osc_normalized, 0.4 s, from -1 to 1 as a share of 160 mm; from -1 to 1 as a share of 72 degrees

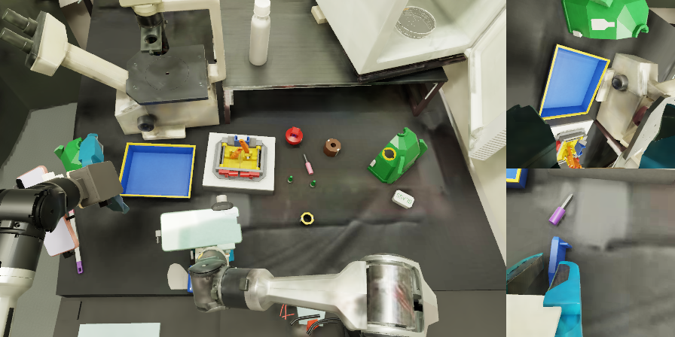R 219 42 32, 50 -3 -86, -7 -100 0, 20. L 357 238 173, 58 -6 -81, 80 24 55, 25. Camera -2 10 846, 45 -10 -89, -12 -99 5

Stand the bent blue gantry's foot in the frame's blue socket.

[0.007, 0.003, -0.038, 0.000, 0.000, 0.000, 0.71, 0.000, 0.000, 0.000, 0.000, 0.000, 0.000, 0.62]
